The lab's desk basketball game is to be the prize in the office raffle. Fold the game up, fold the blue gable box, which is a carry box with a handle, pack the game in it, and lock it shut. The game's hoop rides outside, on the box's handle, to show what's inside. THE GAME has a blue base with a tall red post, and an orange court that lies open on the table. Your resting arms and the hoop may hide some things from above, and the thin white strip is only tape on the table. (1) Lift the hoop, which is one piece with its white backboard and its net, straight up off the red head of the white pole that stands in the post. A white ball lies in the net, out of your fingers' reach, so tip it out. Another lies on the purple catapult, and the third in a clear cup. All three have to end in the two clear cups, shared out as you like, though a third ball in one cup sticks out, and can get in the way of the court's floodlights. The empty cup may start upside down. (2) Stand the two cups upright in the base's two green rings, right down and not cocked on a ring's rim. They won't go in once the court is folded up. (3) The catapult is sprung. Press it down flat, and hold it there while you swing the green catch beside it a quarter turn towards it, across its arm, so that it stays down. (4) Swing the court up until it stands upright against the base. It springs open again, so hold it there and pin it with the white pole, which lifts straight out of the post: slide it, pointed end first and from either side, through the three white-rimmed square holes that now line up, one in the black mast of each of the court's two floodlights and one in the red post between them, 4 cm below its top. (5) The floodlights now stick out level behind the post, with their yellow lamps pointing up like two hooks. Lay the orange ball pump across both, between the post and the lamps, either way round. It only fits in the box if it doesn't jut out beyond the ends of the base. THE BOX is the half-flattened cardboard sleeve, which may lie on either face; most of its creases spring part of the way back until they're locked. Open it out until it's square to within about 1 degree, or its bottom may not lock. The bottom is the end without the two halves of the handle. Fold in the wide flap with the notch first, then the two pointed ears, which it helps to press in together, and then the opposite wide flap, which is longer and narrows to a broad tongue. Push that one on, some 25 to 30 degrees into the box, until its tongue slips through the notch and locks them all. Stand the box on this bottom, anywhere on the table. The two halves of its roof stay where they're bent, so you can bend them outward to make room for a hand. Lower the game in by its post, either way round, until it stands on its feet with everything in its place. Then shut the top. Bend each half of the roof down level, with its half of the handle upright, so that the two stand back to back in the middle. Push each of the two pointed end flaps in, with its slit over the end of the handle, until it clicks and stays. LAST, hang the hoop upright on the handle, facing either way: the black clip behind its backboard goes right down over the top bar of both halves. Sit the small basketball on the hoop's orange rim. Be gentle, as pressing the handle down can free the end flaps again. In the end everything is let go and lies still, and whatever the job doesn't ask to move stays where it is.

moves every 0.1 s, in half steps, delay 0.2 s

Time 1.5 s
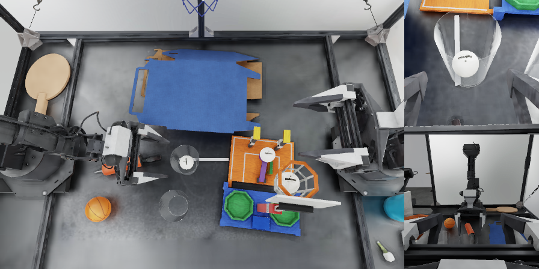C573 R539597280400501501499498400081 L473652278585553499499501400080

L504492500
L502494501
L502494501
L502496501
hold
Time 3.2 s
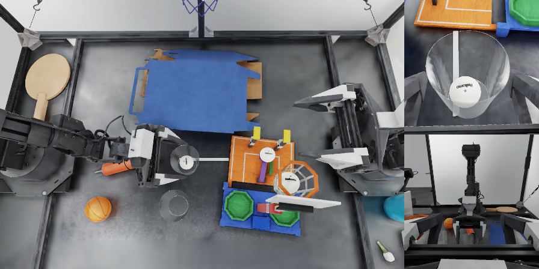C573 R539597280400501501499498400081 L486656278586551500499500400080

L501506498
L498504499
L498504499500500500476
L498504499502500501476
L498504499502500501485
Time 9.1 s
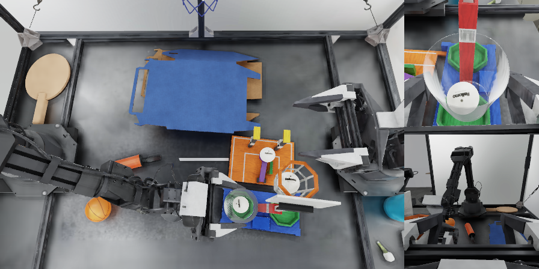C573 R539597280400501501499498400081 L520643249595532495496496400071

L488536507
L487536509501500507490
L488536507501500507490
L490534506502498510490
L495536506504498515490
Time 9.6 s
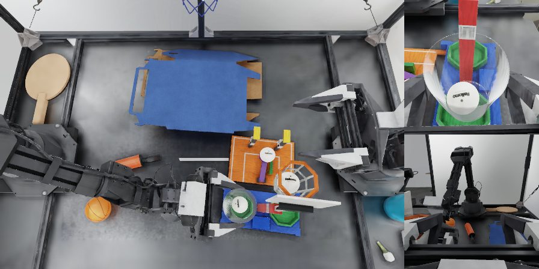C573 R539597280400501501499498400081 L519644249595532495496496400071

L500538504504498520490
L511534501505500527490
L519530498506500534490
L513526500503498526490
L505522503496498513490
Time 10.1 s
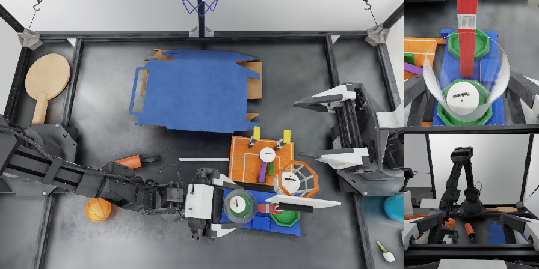C573 R539597280400501501499498400081 L520647249590544496495501400071

L501522507496496507490
L501522507
L501520507
L499520506
L499516506
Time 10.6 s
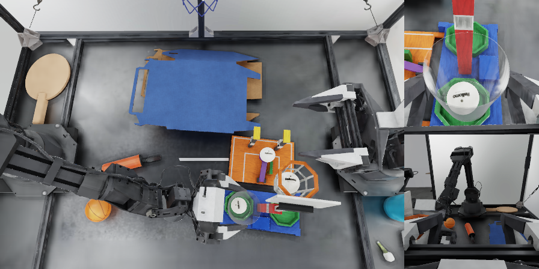C573 R539597280400501501499498400081 L521647249587548496496499400071

L498514504
L497514505
L497514505
L497512505
L496510503
L496510503
L496510503
L496512505
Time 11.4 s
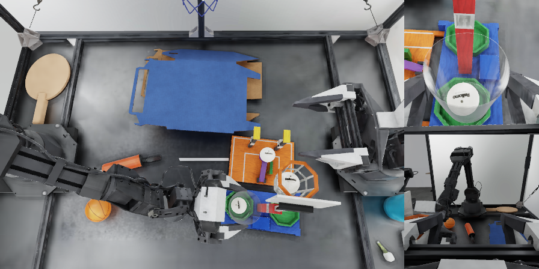C573 R539597280400501501499498400081 L522648249587548497497499400071

L496512503
L496508503
L496510505
L496510505
L496510505
L496498505
L496486505
L494468504499500493490
L491454505495500482490
L489440504494500472490
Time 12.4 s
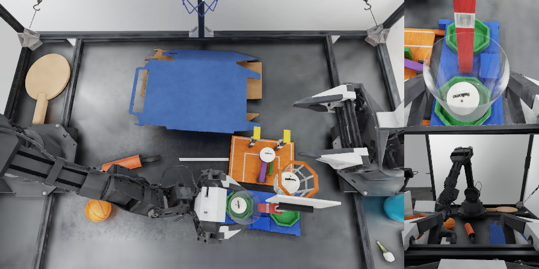C573 R539597280400501501499498400081 L521648249587549497497499400071

L490422502495502464490
L495444497498502472490
L497478496499502484490
L498488495500502491490
L498490495498502495490
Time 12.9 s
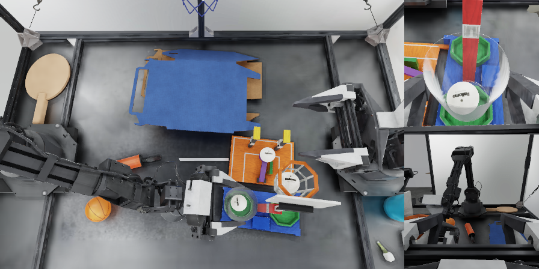C573 R539597280400501501499498400081 L519643250593536496497497400071

L500488496
L499488497
L499488497
L499488497
L500486496
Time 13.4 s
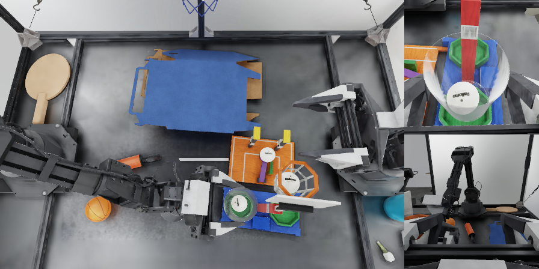C573 R539597280400501501499498400081 L519643250593536495496497400071

L500490496
L499490497
L500490496
L499490497
L499492497
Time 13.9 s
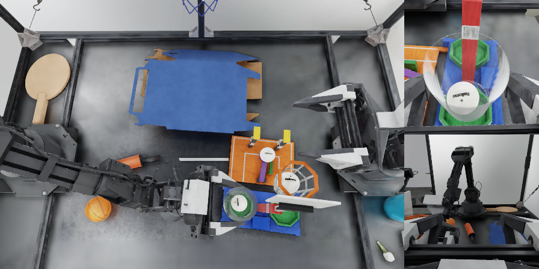C573 R539597280400501501499498400081 L519643250594535495496496400071

L501494498
hold
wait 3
L501504498501500498490
L499510497
L500516500
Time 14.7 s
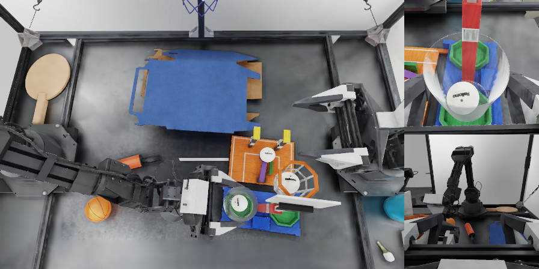C573 R539597280400501501499498400081 L519642250594534495497496400071

L498526499
L496534498
L496536500
L494536499
L494534499
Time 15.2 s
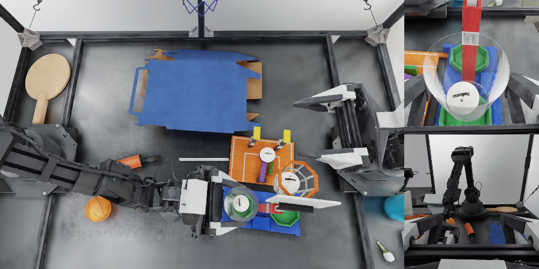C573 R539597280400501501499498400081 L520642250595532495497496400071

L493532501
L491530500
L488530501
L488528501
L491528500
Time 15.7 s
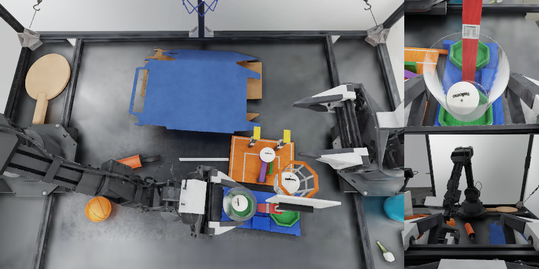C573 R539597280400501501499498400081 L519644251595532495497496400071

L494528499503500508490
L496530498503500513490
L502532496505500518490
L513528495506500525490
L521524493505500531490
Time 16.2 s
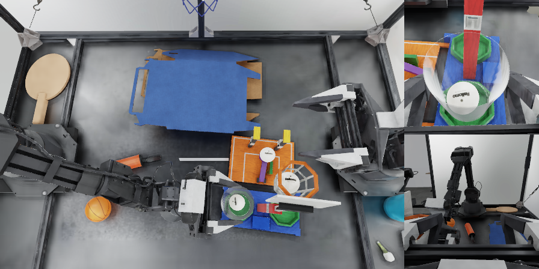C573 R539597280400501501499498400081 L518647251592538497497498400071

L517520493502500523490
L509516495498500513490
L504514500
L502514501
L503512499
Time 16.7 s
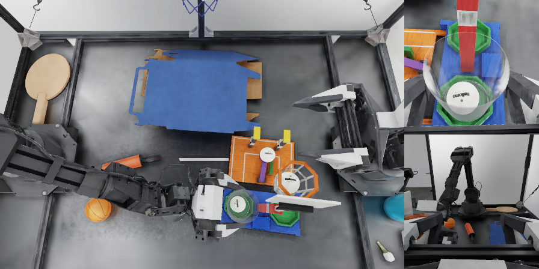C573 R539597280400501501499498400081 L520648249588548496496499400071

L504512500
L503510499
L502508501
L499504502
hold
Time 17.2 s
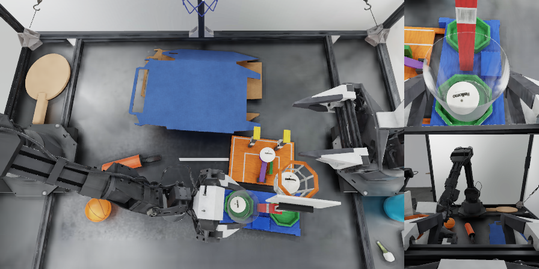C573 R539597280400501501499498400081 L521649249587549496496499400071

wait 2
R497518530521508503495 L501504503
R493538559539516506495 L501506503
R494548562545512504493 L500506504500500500514
R498550541540502500495 L501502503500498500511
R498546517530490497490 L466484506500498500508
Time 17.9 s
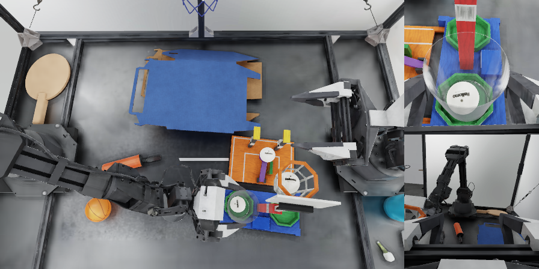C573 R538603289400497507492519402074 L521650249587549496496500400075

R498544508525486494492 L430464506
R500548500518478491489 L397442510
R500552496512472488493 L381434506500504496500
R502556487503458484491 L366444514501508494500
R503554479495448482495 L354454524502510492500
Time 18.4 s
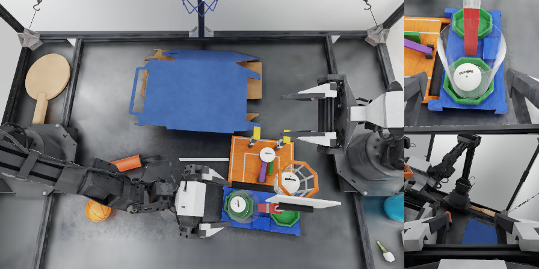C573 R537614290400503491509534406057 L504642252587548496496500400080

R504546473486438482494 L347466525501514489500
R505540467480434481500 L345476520502518487500
R506536461478426480500 L352494512501524489500
R507532459478420480500 L358512504503526490500
R509528455482416482500 L402526501504520497500
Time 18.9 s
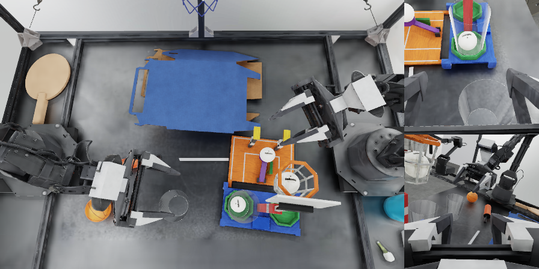C573 R538624285415513449552519417051 L475633256591540487486499401080

R511526450486412484500 L441534498504514502500
R511522441494410486500 L472544493505510509500
R513518437499408488500 L488550492504510511500
R508514424501426494500 L517578488505508522500
R503510412501444498500 L541602484507506530500
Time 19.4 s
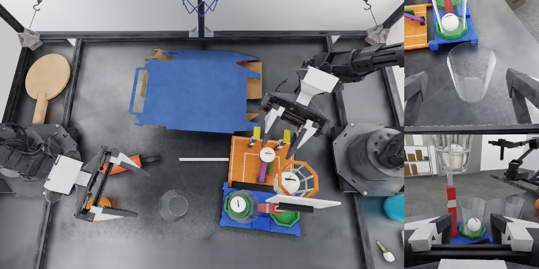C573 R540632276466513407594501466051 L463637255589539476474501403080

R496506404502470501500 L535574488506504521500
R492502403503488504500 L518536495502502510500
R493496437 L504514502
R500492469 L500510504
R503488490 L498512504
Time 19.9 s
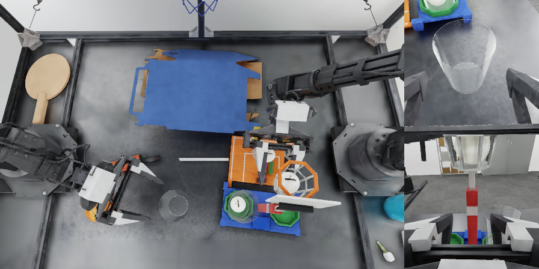C573 R539635258490514401599498490051 L468648253583550475470501405080

R502486496 L497514505
R502486496 L498508504
R502486496 L499506502
R504490497
R501494498
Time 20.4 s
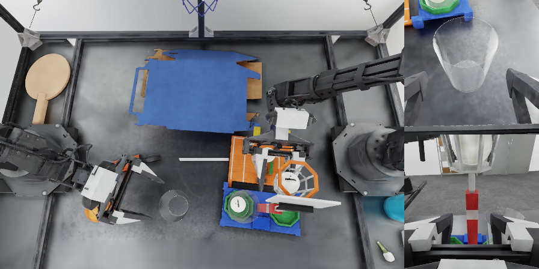C573 R539635257489514402599500489051 L468650253582551475471501404080

hold
hold
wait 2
R496498476497500501500 L524514492
R492498452 L548530484
R495500446497500501500 L554530482
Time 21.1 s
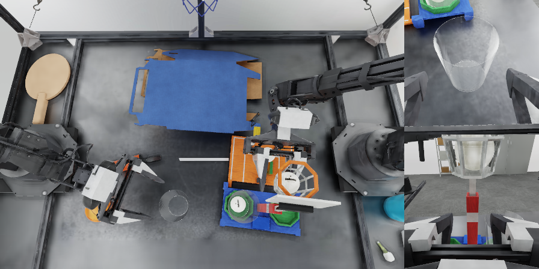C573 R538634257488514402599501488051 L469651253582552475471500404080

R497500456 L547522485
R498500472497502501500 L535514488
R495500482 L526508493
R498500486 L518504495
R500500487 L513502495
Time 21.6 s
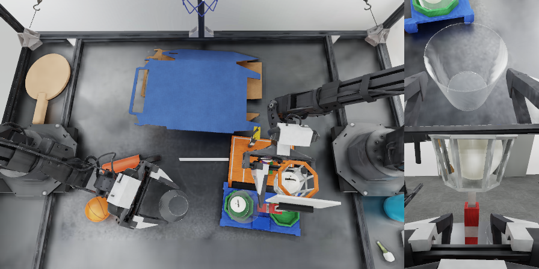C573 R537634248487512402599502487051 L478657250582552475471500404080

R501500489 L511498496
R500500496 L508498497
L506496496
L505494498
R501502498498500499460 L504496500501498498476
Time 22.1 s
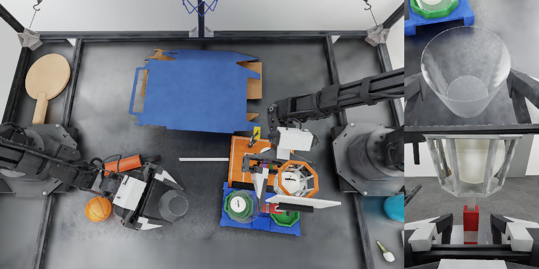C573 R537634246487512402599502487051 L479658250582552475471500404080

R501502498500500500460 L503494499501498498476
R501502498500500500464 L504494497501500498486
R501502498500500500482 L503494495501502498488
R503502499500498500482 L500496496501502498488
R503502499500500500482 L497498496500502500488
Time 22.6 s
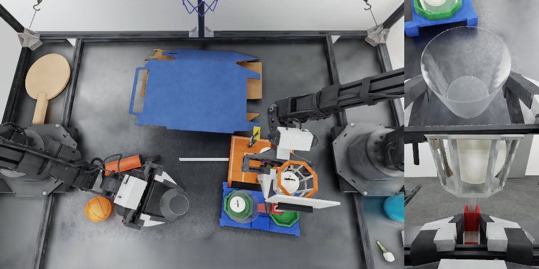C573 R537633246487512402599502487019 L480657250582552476472501404069

hold
hold
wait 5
R500494500 L496466500
R500484500 L494428499
R500482500 L495420497498494499490
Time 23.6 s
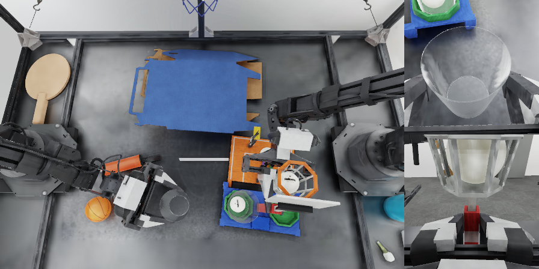C573 R537633246487512402599502487019 L480656250582552476471501404069

R498484499 L498432495499490497490
R493484496498506499490 L503458490498488499490
R491484496498508499490 L507478490496486498490
R484484492498518499490 L512486486495474497490
R476484490496526500490 L514486480493464496490
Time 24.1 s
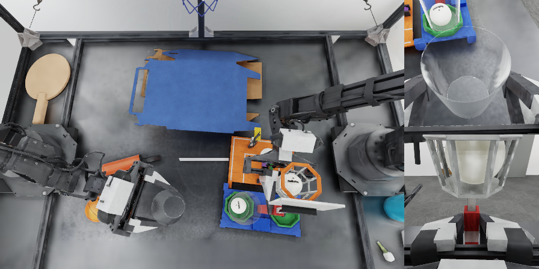C573 R538633245485513402599502486019 L478643248584551482478501402069

R467484490496536500490 L514488476491458496490
R461484494497542501490 L512492475490456497490
R455484500496548503490 L512494479492454498490
R454484504496548503490 L512494479495456497490
R452484508495548502490 L512494479495456497490
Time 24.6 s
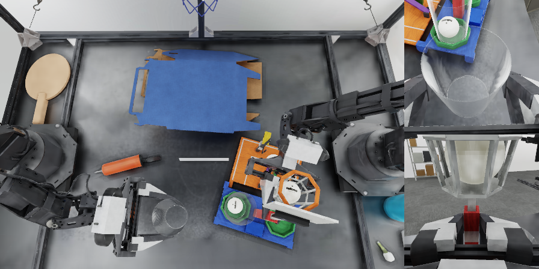C573 R532633242460513409592502460019 L480639242588547504507495400069

R451484509496548500490 L511494478496458498490
R448484515496550500490 L511494478497458496490
R448482515496550503490 L511492477497460496490
R446484518495550502490 L512490475497460496490
R446484520495548502490 L512490475495460496490
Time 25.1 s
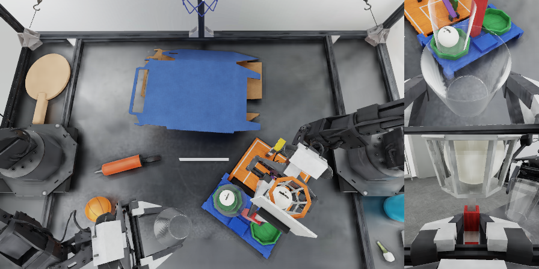C573 R524633242434513426575502433019 L482638237585546528536490407069

R446484520495548502490 L510490476497460496490
R444484524495550502490 L511488474497460496490
R441484525495550502490 L511488472497460496490
R441486525495548502490 L511488474495460496490
R436484526496548505490 L508492484499474497490
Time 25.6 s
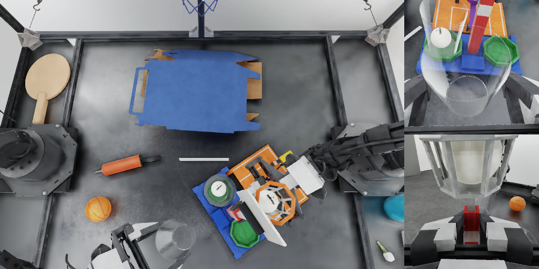C573 R514633244413514453547502412019 L484635231573545551563486423069

R435482528494546504490 L504496491501490498490
R436484526494546504490 L504496495
R436484526496544505490 L506496496
R442486523496540505490 L506496496
R445486522496536505490 L506498496
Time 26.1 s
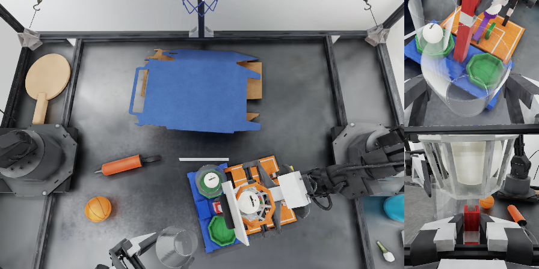C573 R502633248402514487514503401020 L485635229567545559571484431069

R458486517496526505490 L505498498
R469488514496516505490 L503498499
R477490511497510505490
R480492508497506505490
R484494505497504505490
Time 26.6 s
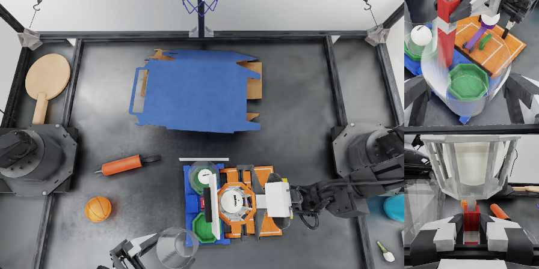C573 R497633250401514500500502400020 L485634229568545558570484431069

R487500505
R487498505
R488500505
R489498504497502501531
R489500504497502501531
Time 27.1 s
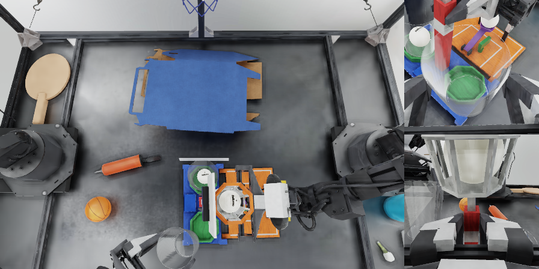C573 R497634250401512501499502400022 L485634229568545558570484431069

R489496504497502501525
R489490504496500503506
R489488504
R493490505
R495494506
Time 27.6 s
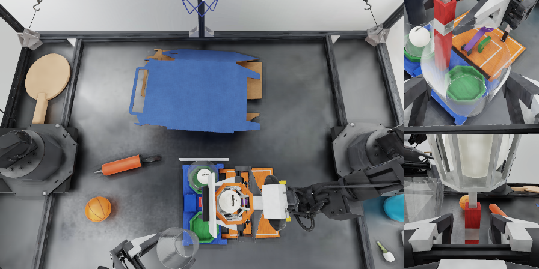C573 R496634250401513501500502400050 L485634229568545558570484431069

R496494503
R499496502
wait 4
R538496501 L542516527
R573492500 L582532556499500502490
R602492497 L574528554
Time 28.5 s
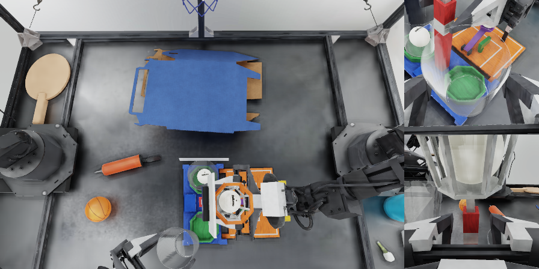C573 R496633251401512502498501400050 L487635229569545558569484430069

R612494490 L543516539
R588494492 L515522510
R562496497505500498500 L505536494
R536492500505502498505 L502530496
R524488501505502498505 L498516499
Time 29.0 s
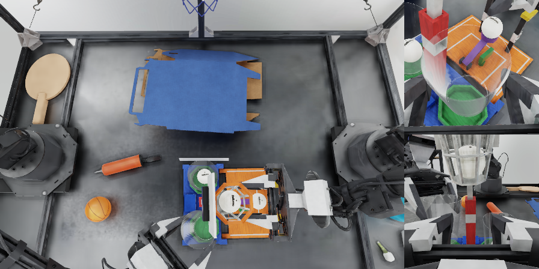C573 R514630251401511502498500400050 L497642237567545559571485431069

R521476497506502496514 L497506501
R522466495509500495512 L496504503
R522456491507498495518 L496504503
R521452493506498496513
R524430492502494496510
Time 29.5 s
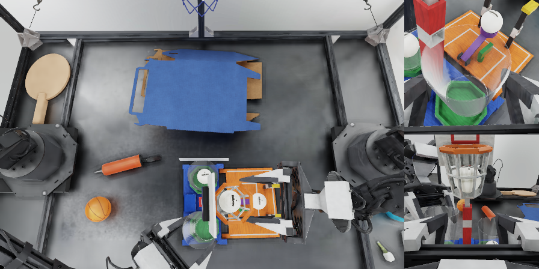C573 R519620252401511505495504400074 L497643236567545558570485431069

R528410489502490496500
R520436487499490497500
R510474485499494497500
R501498485
R499502484
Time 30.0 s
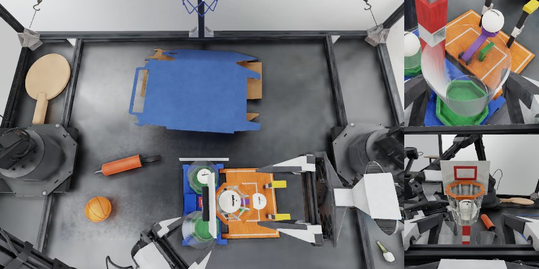C573 R523607252401512503498504400080 L497644237567545558570485431069

R498504486
R498504486
R499504488
R499504493
R499502497
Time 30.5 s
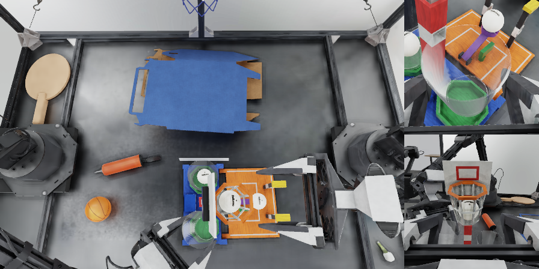C573 R523607251401512502499505400080 L497644237567545558570485431069

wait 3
L500504500499500502490
L500510500
L500516500
L500520500
L500522500
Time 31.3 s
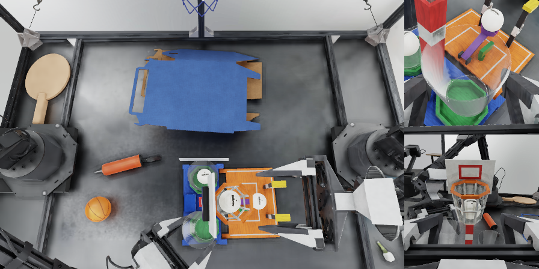C573 R523608250401513501500505400080 L497644236567546558570484431069

L500520500
L499516502
L499516502
L499514502
L497512501
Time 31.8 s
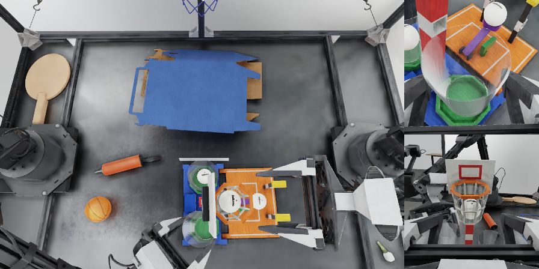C573 R523608250401513501500505400080 L496647236567546558571484431069

L495510502
L495510502
L495510502502500505490
L497510501502500505490
L501512498504500511490
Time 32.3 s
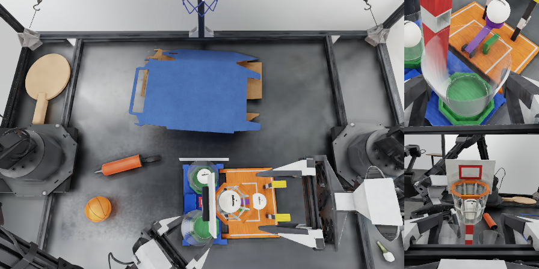C573 R523608250401513501500505400080 L496649237567546558571485431069

L506512496506500514490
L516512495507500521490
L521514493509498527490
L515512496504498520490
L509506500500496509490
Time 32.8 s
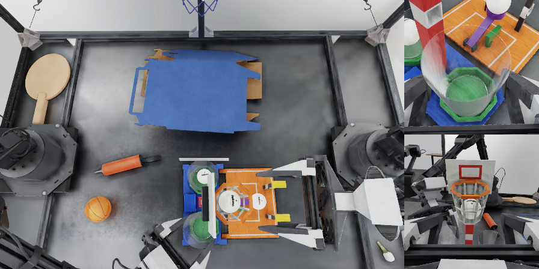C573 R523608250401513501500506400080 L497651235561551560571498429069

L505502503
L504502500
L505502503
L504500502
L504500500
